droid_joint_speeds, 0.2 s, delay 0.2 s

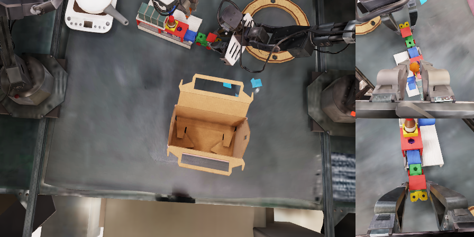R joints -22 5 47 -2 -12 5, 163 -69 73, 29 69 -66, 91 -41 -3, 27. L joints 28 23 -22 -10 82 -115, 184 7 191, -11 -18 -98, -79 61 -2, 15. Camera -259 20 928, 20 0 -98, 6 -100 1

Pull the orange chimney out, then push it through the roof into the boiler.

[0.03, 0.10, -0.14, 0.05, 0.03, -0.04, 1.00, 0.16, -0.07, 0.09, -0.03, 0.16, 0.83, 1.00]
